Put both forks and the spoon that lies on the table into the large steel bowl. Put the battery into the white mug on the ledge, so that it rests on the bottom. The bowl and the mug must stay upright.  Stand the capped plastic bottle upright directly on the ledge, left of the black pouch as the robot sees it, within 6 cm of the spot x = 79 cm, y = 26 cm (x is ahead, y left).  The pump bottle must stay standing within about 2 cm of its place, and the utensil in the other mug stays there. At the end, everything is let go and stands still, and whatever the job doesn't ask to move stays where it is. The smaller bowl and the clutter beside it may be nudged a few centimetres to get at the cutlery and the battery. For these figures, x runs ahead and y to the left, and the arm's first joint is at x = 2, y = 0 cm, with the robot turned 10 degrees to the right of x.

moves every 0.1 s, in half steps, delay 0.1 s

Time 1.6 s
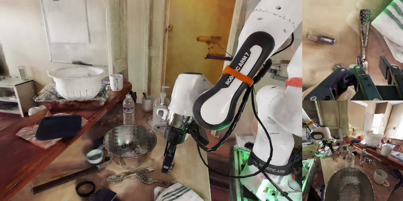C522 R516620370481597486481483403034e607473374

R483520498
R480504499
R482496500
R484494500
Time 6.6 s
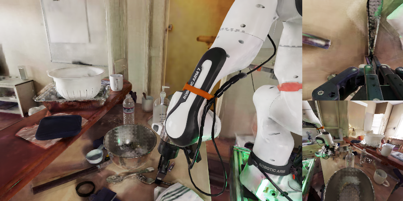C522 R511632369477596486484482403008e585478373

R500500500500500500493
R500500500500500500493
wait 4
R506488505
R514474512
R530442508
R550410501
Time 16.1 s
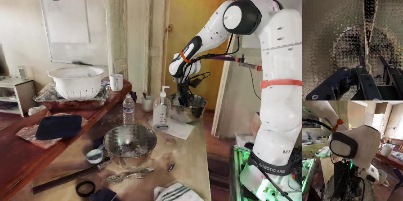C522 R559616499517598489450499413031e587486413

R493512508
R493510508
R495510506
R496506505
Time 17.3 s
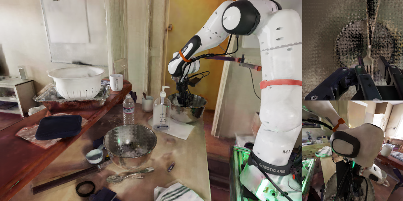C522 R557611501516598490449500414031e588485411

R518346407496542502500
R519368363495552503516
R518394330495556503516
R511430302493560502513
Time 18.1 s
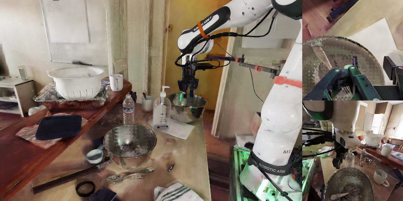C522 R554585464505598479412494453047e610474386

R478532297489564498500
R469546308489564498500
R462556318490564496500
R456566326488564495500
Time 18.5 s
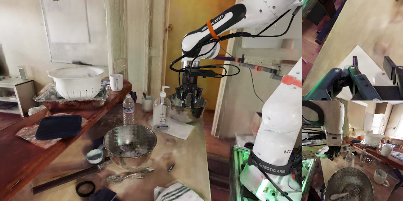C522 R547590437498596471402493483047e618473376

R455572333487566494500
R452578339485564492500
R451584346485564490500
R455590357484562488500
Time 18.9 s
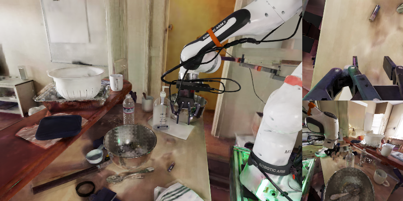C522 R536601414490593465401495516047e618474373

R456598368482560487500
R466602393485552487500
R476602415485544487500
R489590445489530488500
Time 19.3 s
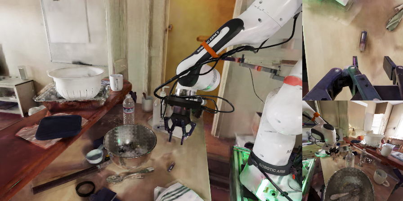C522 R528613397483590461409501542047e612473376

R499578467491522489500
R504552483497512492500
R504530490498506496500
R501512493
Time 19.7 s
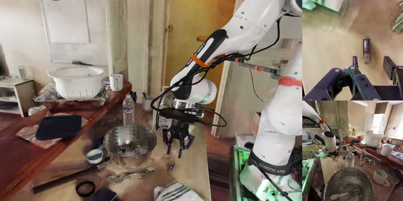C522 R528623394483590459414506550047e604474380

R501504493
R504502493
R507502492
R507502492
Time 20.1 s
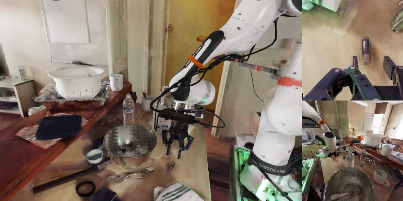C522 R527623393483590459414506551047e602474381

R507502495
R510502498
R508502499
R507502501
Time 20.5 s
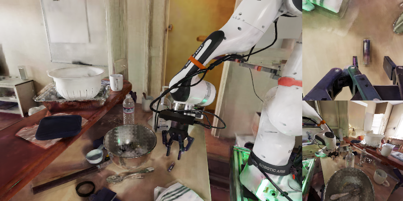C522 R527623393483590459414506550047e602474381

R504500501
hold
hold
hold
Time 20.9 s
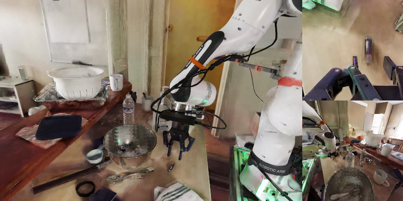C522 R528623393483590459414506550047e602474381

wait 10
R500514494498502499500
R495528490498504499500
R495536490
R495542490
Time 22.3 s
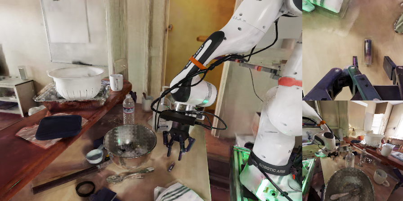C522 R527624392481589459415506552047e601474381

R495542493
R494538495
R491532495
R487528497
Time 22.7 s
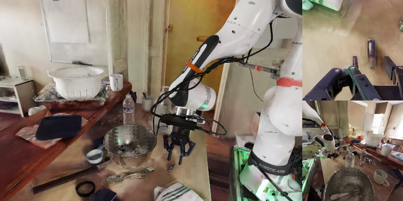C522 R528628390482589459415506552047e598475382

R486522498501498498487
R486516501501498498487
R486514501501498498491
R486512501
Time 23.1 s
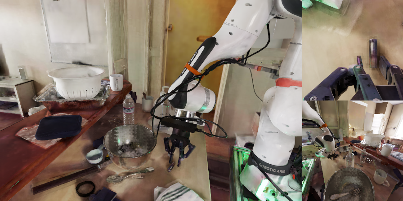C522 R528629390482590460415506552034e596475383

R486512501
R489510501
R492510501
R496506502
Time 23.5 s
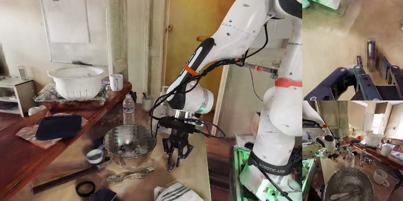C522 R527631390483590460415506552034e594475383

hold
hold
R502498501
R502498501
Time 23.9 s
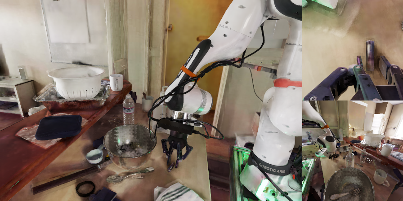C522 R526631390483590460414507551034e593476384

R502498501499500502466
R502500501499500502466
R502500501500500500469
R503500500500500500479
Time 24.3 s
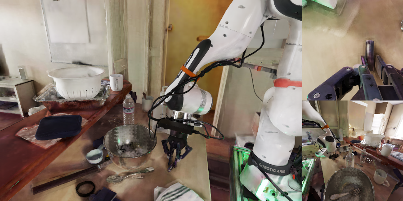C522 R526631390482590460415506551014e593476384

R503500500498500499487
R503500500498500499487
R503500500498500499487
hold
R503500497
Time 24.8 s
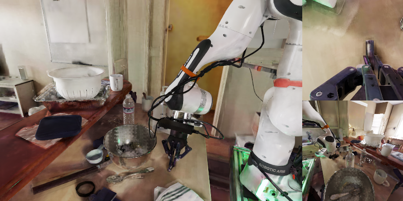C522 R526631391482590460415506552014e593476384

R503500497
R503500497
R503478497
R503456497
R499416504505494504490
R495380509512490511490
R484346531521480516490
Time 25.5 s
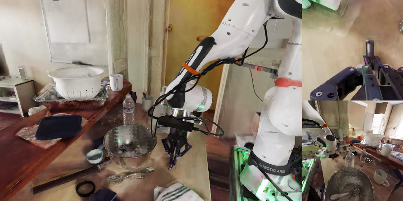C522 R525625391484590459412506548014e600475381

R482326548527474521490
R472328574531468522490
R461336593534466522490
R448356611531466519490
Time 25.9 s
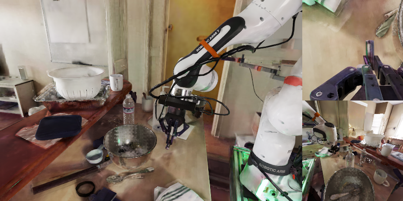C522 R521602401480593470406491533014e616473373

R438372623531466516490
R428390634528464514490
R422402641528462511490
R415412643526462510490
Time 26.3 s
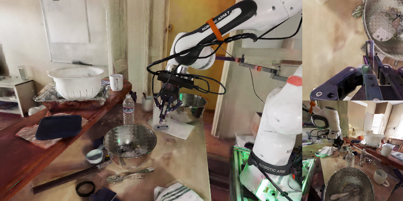C522 R512584420476595483403478514014e619474371

R408418645526462507490
R402420646524462505490
R399420646526462504490
R397418646527460502490
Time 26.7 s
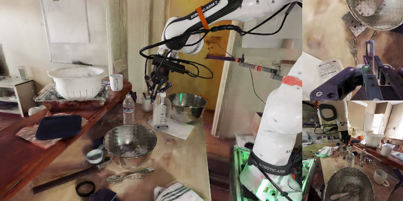C522 R501571440473596492404472493013e611473378

R394416646527460502490
R391416644528460501490
R388416644528462501490
R384422645531460501490
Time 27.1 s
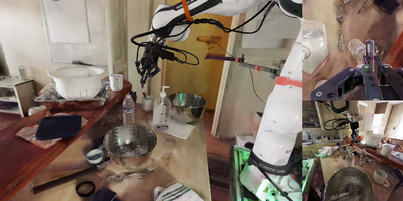C522 R488558461471596501408473472013e600475387

R381426648531460501490
R376438652533460499490
R373448655532460496490
R369466659534460495490
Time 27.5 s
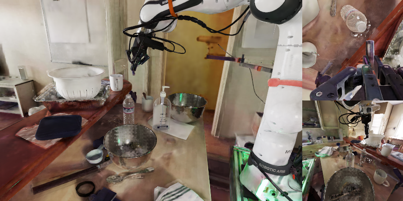C522 R474548481469594511415478451013e587481398

R366480662536458495490
R366504662536460495490
R368522658536460495490
R382542636531466495490
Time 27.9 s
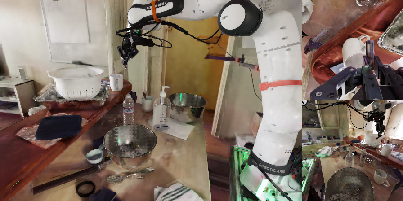C522 R459547504468592521426489434013e572493411

R396554613528472495490
R419552578520480496490
R438544547515486498490
R455520522511490499490
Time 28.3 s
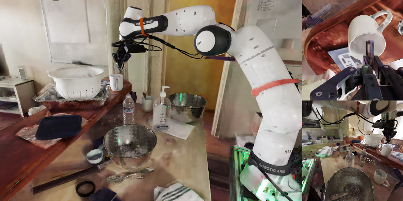C522 R450558518468591526433497426013e561508421

R467500508508492499490
R473484500507494501490
R477482499507494501490
R480486496506494500490
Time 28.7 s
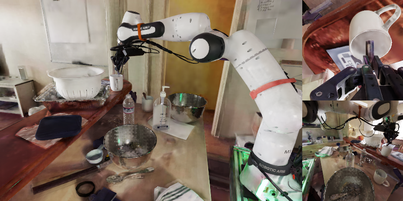C522 R448559520467591527434498425013e559513423

R481490494506496500490
R482494493
R485498492
R491500495
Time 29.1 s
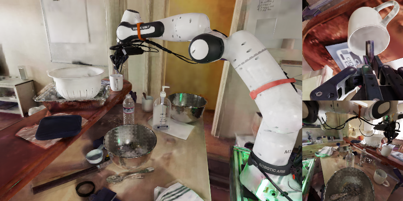C522 R446558519467590527435499424013e558514423

hold
R502500504
R505498504
hold
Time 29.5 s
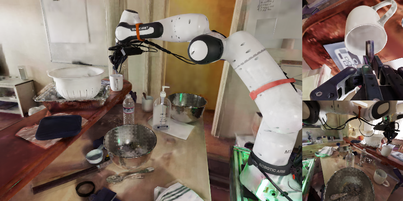C522 R445558519467590528435500424013e558514423

hold
hold
hold
R494520500497500497490
R492542503494500495490
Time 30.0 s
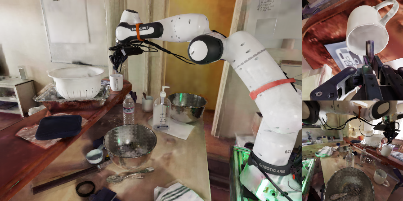C522 R446558519467590528435500424013e557516423

R492566503492500493490
R490582505494500495490
R493580505
R497570500
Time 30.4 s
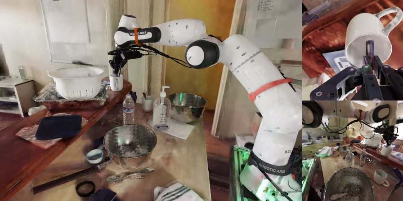C522 R446569519471593525435500424013e556519425

R497550500
R503538497
R504522495
R505512494
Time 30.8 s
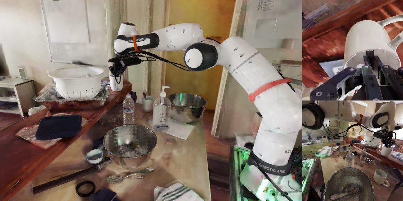C522 R445576520471592525435500424013e555521425

R505502494
R505498494
R504496493499500502514
R505496491499500502509
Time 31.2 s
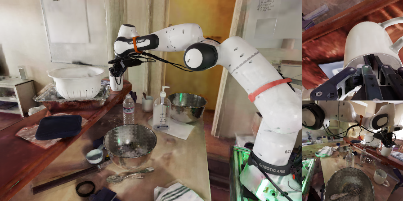C522 R445576520471592525435500424013e555521425

R507500492499500502509
R508504491
R505510491
R504510493
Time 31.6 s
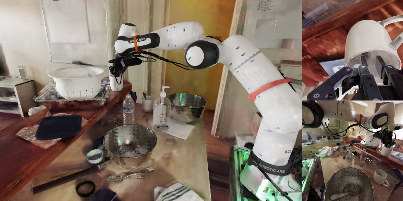C522 R446575519470592526435500424022e556519424

R501508496
R497504497
R496500499
R496498499
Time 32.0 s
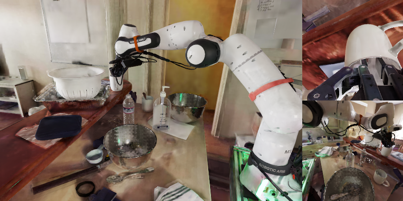C522 R446577519471592525435500424022e556518424

R496476499
R496456502500500503500
R497428500503500503500
R500410500503500503500
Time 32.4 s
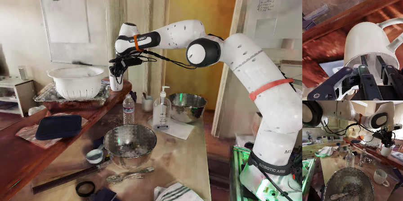C522 R445572519469591526435500424022e557516423

R525408471502502501500
R528434468
R553444443498504499500
R575456408500508497538
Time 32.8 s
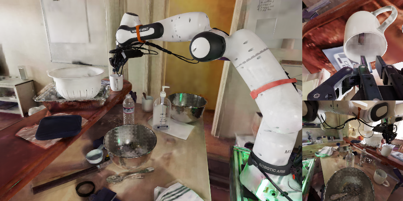C522 R447559516467590527435499424022e561508419

R594462377501510498538
R610474349501512498535
R626494331501512496526
R638542321499512492517
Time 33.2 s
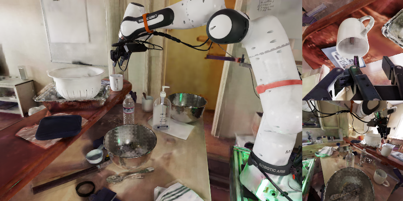C522 R453546500463588531432497427052e572491407

R644586317499512489508
R630630330499512489500
R613642346501512493500
R578628390504510498500
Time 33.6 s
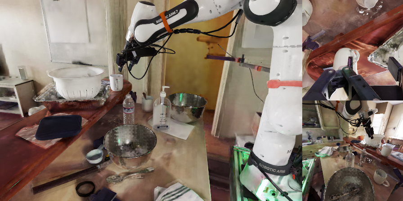C522 R469559475468589532428499431061e587479394

R549608426504508501500
R522578466504504501500
R502556494506502502500
R491526511506502502500
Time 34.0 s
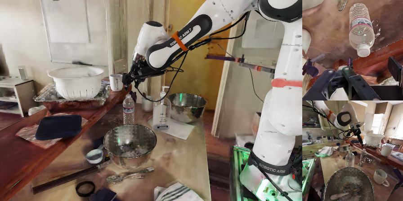C522 R476575464469589532426498433061e592477390

R486508517506502500500
R484498521
R484494521
R484494521
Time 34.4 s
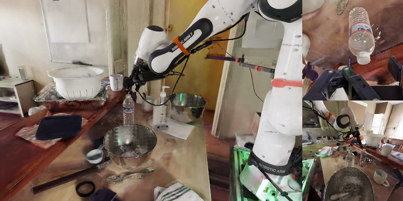C522 R476577463469589533425498434061e592477390

R483494522
R483494520
R484496518
R488500511
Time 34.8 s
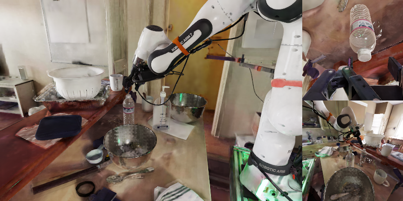C522 R475576465469588535425500434061e591477390

R495500506
hold
hold
R505498497
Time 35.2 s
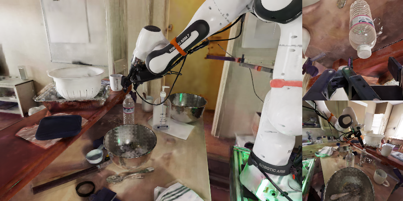C522 R474576467469588535425500434061e589478391

R505498497
R504498495
R504498495
R504498495
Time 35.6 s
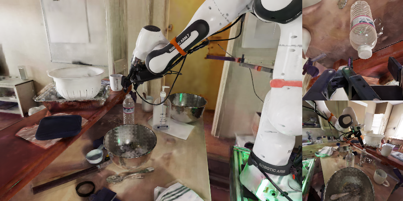C522 R474576467470589535425500434061e589478391

R503498497
R503498497
R503498497
R503498497
R503498497
R503498497
R503500497
R503502497
R501502496
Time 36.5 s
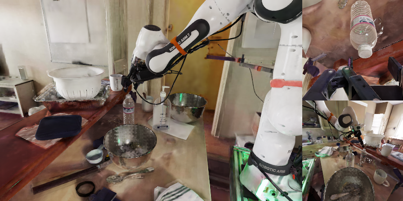C522 R474576466470589535425500434061e589478391

R501502496
R497516503
R492530512
R487544521
R479556527
R475554531
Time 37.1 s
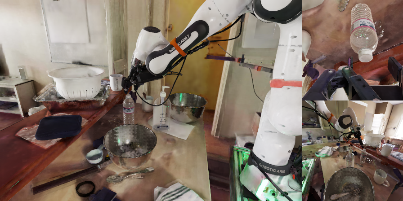C522 R475580466471589534425501434061e588478392

R474548533
R471536533503500505500
R471528533503500505500
R474518530503500505488
